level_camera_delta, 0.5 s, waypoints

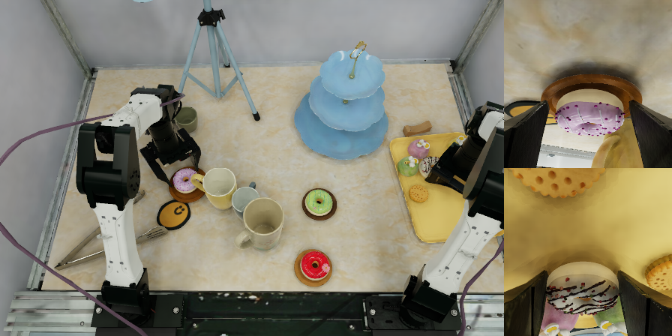R 455 962 522, -2 100 -2, -70 -3 -71, 66. L -223 951 523, 5 99 -10, 82 2 57, 79. Camera 979, -3 87 49, 100 4 0

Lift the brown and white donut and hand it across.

R475426460502473498497 L500500500500500500501
